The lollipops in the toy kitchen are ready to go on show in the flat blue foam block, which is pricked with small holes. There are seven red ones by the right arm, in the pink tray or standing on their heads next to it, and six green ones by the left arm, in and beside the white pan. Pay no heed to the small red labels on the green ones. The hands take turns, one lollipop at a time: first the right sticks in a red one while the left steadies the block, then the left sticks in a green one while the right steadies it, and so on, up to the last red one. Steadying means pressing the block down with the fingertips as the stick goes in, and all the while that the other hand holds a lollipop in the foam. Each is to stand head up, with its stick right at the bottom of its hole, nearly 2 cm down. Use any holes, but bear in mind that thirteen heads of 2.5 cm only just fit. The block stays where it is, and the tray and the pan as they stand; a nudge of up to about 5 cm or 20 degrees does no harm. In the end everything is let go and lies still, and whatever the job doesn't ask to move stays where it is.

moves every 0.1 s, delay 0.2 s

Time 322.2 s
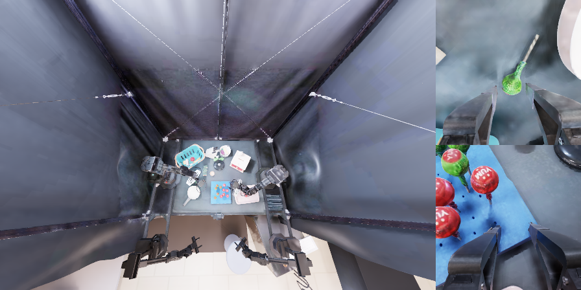C564 R532807296429560538544496590031 L453808308500600501441501419034

R498501497 L500507499
R498502497 L499505499
R498502497 L500504499
R498501497 L499504499
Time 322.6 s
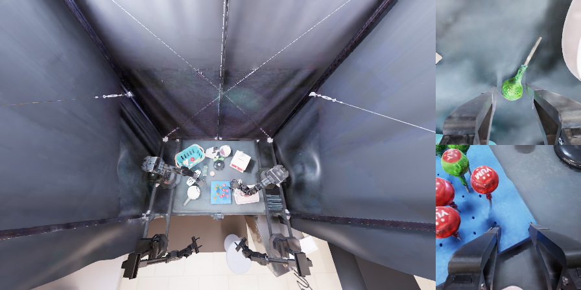C564 R532807296429560538544496590031 L452810308501600501441501419034

R498501497 L499503499
R498502497
R498502497
R498501497
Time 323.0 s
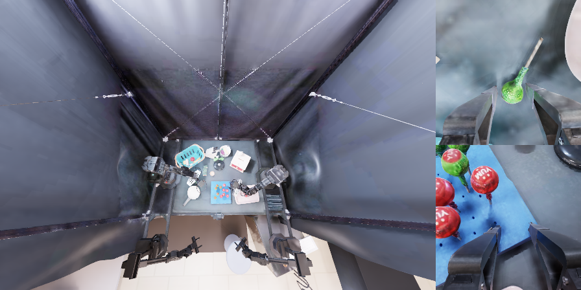C564 R532807296429560538544496590031 L452811308501600501441501419034

R498501497
R498502497
R498502497
R498501497
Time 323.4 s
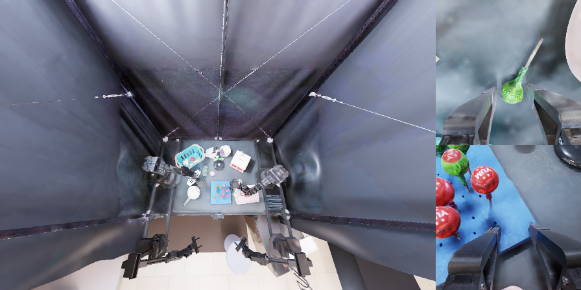C564 R532807296429560538544496590031 L452811308500600501442501419034

R498501497 L500499499500500500475
R498502497 L501499499500500500475
R498502497 L500499500500500500485
R498501497 L501499500500500500485
R498501497 L501499500500500500485
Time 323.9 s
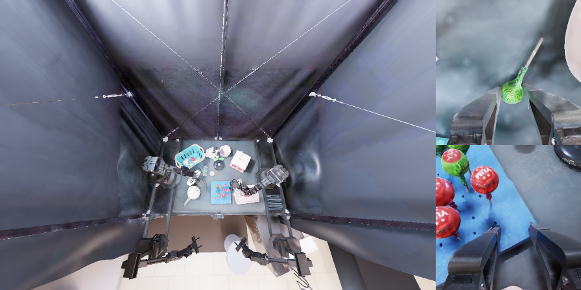C564 R532807296429560538544496590031 L452811308500600501442501419025

R498502497 L501498500
R498502497 L501497500
R498501497 L501493500
R498501497 L502489500
R498502497 L504468500
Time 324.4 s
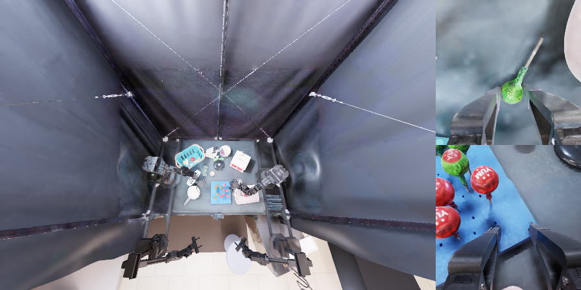C564 R532807296429560538544496590031 L451811308499600501442500419025

R498502497 L506449499
R498501497 L507447499499504498490
R498501497 L507453499499508498490
R498501497 L507469499499515499490
